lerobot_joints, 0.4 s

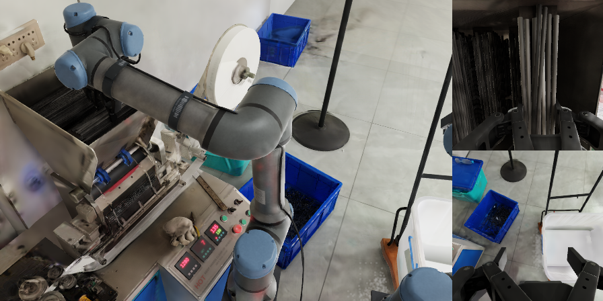R joints -72 -54 -111 -77 82 14, 373 -278 521, 49 1 -87, 2 -100 0, 88. L joints -9 -96 -69 -105 90 100, 217 715 517, 0 -1 -100, -34 -94 1, 42. Camera -536 168 1212, 69 17 -70, 24 -97 0
{"right_j1.pos": -71.8, "right_j2.pos": -53.7, "right_j3.pos": -111.4, "right_j4.pos": -76.9, "right_j5.pos": 82.0, "right_j6.pos": 13.8, "right_grip.pos": 100, "left_j1.pos": -9.3, "left_j2.pos": -95.9, "left_j3.pos": -69.5, "left_j4.pos": -104.9, "left_j5.pos": 89.9, "left_j6.pos": 99.6, "left_grip.pos": 48}

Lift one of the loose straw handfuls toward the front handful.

{"right_j1.pos": -71.8, "right_j2.pos": -53.7, "right_j3.pos": -111.4, "right_j4.pos": -76.9, "right_j5.pos": 82.0, "right_j6.pos": 13.8, "right_grip.pos": 100, "left_j1.pos": -9.3, "left_j2.pos": -95.5, "left_j3.pos": -70.6, "left_j4.pos": -104.0, "left_j5.pos": 89.9, "left_j6.pos": 99.6, "left_grip.pos": 1}
